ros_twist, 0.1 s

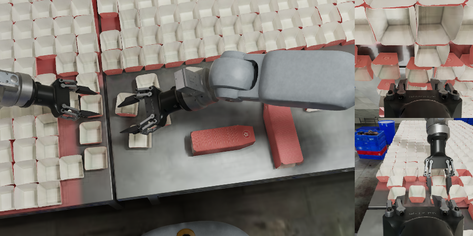R 398 120 122, 0 84 -55, 100 0 0, 61. L 469 191 52, 0 -71 -71, 100 0 0, 53. Camera 98 30 1031, 30 -4 -95, -14 -99 0

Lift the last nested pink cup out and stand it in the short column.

right_twist: {linear: {x: 0.000, y: 0.000, z: 0.000}, angular: {x: 0.00, y: 0.00, z: 0.00}}
right_gripper: {position: 0.062}
left_twist: {linear: {x: 0.005, y: 0.000, z: -0.001}, angular: {x: 0.00, y: 0.00, z: 0.00}}
left_gripper: {position: 0.052}
